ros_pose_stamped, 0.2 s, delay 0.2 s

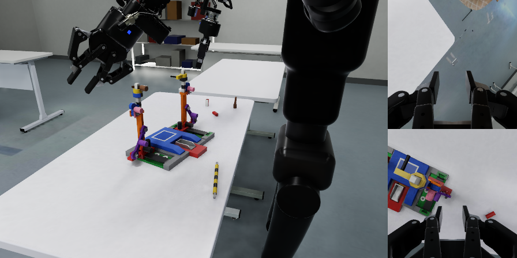R 417 -121 267, 26 8 -96, 26 -97 -1, 34. L 452 472 327, 53 39 -75, 39 67 63, 38. Camera 28 912 470, 34 -85 -40, -93 -37 0
right_pose: {position: {x: 0.4175, y: -0.1206, z: 0.2666}, orientation: {x: -0.982, y: -0.129, z: -0.134, w: 0.022}}
right_gripper: {position: 0.0341}
left_pose: {position: {x: 0.4524, y: 0.4723, z: 0.3268}, orientation: {x: 0.286, y: 0.891, z: 0.286, w: 0.206}}
left_gripper: {position: 0.0376}

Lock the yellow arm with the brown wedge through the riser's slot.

right_pose: {position: {x: 0.4012, y: -0.1725, z: 0.2464}, orientation: {x: -0.991, y: 0.017, z: -0.132, w: 0.001}}
right_gripper: {position: 0.0258}
left_pose: {position: {x: 0.4524, y: 0.4724, z: 0.3268}, orientation: {x: 0.286, y: 0.891, z: 0.286, w: 0.207}}
left_gripper: {position: 0.0378}
